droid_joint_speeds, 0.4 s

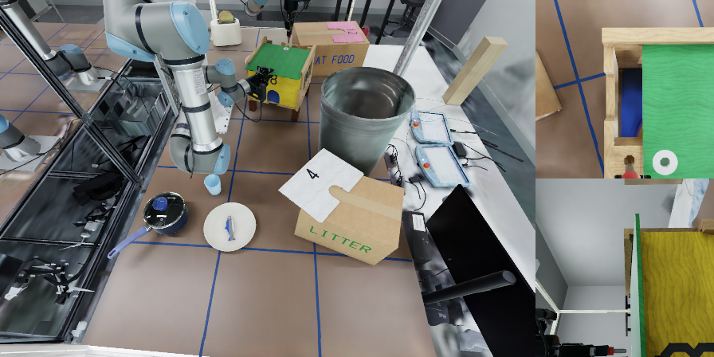R joints 8 -59 121 -202 304 -84, 370 3 304, 64 77 0, 0 0 -100, 24. L joints -57 -125 -125 -50 233 -28, 457 287 372, 0 0 -100, -28 -96 0, 18. Camera 413 -1126 991, -3 57 -82, 100 5 0

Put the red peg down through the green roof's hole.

[-0.09, -0.18, 0.15, 0.07, 0.06, -0.07, 1.00, 0.00, 0.00, 0.00, 0.00, 0.00, 0.00, 1.00]
